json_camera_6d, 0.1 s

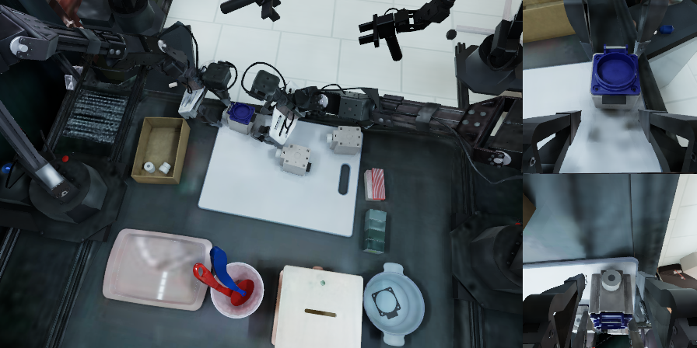R -97 -152 846, 55 47 69, 33 -88 33, 51. L -5 -124 814, -65 4 75, 33 -88 34, 60. Camera 769, 0 -35 -94
{"right": {"position": [-0.097, -0.152, 0.846], "rotation": [-0.765, -0.050, 0.642, 0.333, -0.883, 0.329], "gripper": 0.051}, "left": {"position": [-0.005, -0.124, 0.814], "rotation": [-0.679, -0.471, -0.562, 0.332, -0.881, 0.338], "gripper": 0.060}}

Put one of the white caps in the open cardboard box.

{"right": {"position": [-0.098, -0.152, 0.848], "rotation": [-0.767, -0.047, 0.640, 0.332, -0.883, 0.332], "gripper": 0.052}, "left": {"position": [-0.002, -0.127, 0.813], "rotation": [-0.678, -0.479, -0.558, 0.341, -0.877, 0.339], "gripper": 0.061}}
